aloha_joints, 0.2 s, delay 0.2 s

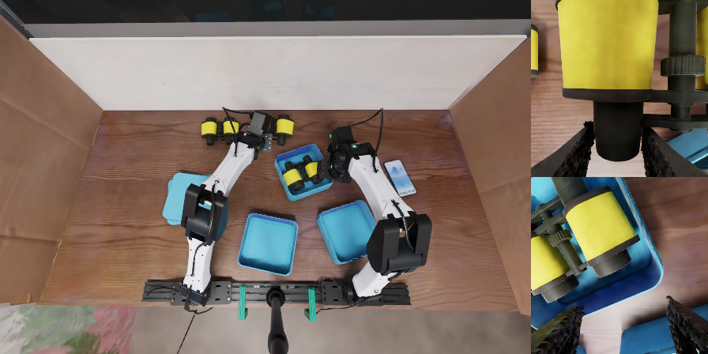R joints 8 108 87 -59 -4 14, 386 -188 113, 14 7 -99, -10 -99 -9, 63. L joints -23 130 110 -38 -6 -15, 538 57 105, 54 -9 -84, -11 -99 4, 34. Camera 65 28 898, 38 1 -93, 0 -100 -1
[-0.401, 2.261, 1.917, -0.665, -0.098, -0.264, 0.36, 0.145, 1.888, 1.518, -1.037, -0.067, 0.249, 0.68]

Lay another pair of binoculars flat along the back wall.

[-0.366, 2.450, 2.112, -0.699, -0.153, -0.332, 0.00, 0.163, 1.850, 1.423, -0.921, -0.047, 0.049, 0.69]
